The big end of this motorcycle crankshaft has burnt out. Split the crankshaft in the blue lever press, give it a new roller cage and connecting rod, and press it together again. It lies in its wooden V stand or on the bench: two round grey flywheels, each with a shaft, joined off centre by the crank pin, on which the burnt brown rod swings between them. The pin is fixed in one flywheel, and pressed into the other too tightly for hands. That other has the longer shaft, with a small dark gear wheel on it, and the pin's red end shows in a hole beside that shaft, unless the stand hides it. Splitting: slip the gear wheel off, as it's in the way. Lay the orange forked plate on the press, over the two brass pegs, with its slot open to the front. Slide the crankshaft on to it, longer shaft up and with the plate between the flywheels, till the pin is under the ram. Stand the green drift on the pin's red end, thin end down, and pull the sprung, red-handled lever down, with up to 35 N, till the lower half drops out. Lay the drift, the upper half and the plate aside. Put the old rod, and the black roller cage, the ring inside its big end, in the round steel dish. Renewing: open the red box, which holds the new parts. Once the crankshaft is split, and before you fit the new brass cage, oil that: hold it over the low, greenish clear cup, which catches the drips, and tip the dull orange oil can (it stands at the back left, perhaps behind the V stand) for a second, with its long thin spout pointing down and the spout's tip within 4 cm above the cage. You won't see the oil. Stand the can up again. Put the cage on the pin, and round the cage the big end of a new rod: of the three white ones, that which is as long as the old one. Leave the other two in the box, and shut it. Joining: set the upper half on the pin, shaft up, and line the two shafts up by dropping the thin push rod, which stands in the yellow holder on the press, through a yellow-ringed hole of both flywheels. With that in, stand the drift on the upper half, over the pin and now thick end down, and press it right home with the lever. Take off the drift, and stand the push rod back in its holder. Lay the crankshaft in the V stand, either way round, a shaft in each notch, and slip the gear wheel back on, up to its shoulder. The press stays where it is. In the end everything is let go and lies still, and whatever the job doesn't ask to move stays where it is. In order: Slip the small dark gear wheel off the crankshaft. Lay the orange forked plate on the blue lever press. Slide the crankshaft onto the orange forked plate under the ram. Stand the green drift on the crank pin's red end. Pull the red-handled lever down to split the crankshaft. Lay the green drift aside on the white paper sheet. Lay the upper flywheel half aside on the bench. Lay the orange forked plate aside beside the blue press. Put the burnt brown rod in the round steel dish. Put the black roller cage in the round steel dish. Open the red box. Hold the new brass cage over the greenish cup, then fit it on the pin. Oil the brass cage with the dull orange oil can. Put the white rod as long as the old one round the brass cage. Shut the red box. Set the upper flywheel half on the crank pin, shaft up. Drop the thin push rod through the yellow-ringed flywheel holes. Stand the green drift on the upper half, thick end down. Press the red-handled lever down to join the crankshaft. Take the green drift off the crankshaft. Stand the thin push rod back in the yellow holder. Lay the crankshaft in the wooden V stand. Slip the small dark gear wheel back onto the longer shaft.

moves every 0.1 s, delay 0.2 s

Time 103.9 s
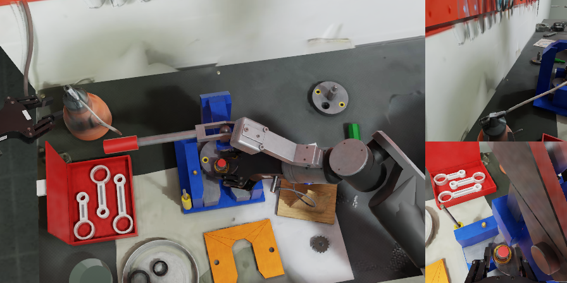C568 R509712319426564520527500596036e613685248 L435695342574543552555507416022e400650228

R506475498 L517488484506516516500
R513470501504504505500 L519501474507519518500
R517474501507508510500 L520504471509522520500
R526480497509513517500 L521506473509524520500
R532479496511517523500 L520505476509524520500
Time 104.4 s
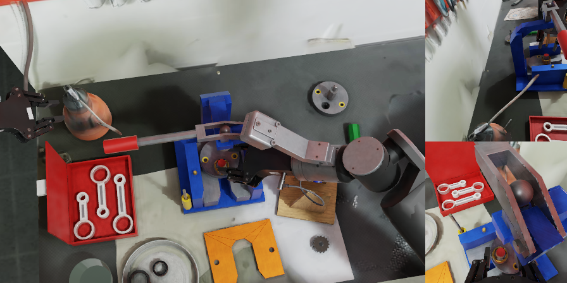C568 R513701319422557527532498595036e615686240 L441691333569563535521529407021e399642229

R535485494510517523500 L519505480509524520500
R531487493508516522500 L518506482508525520500
R523492494505512516500 L517508484508525520500
R516495495503508511500 L517509485508525520500
R508497498502504505500 L515512485508525520500
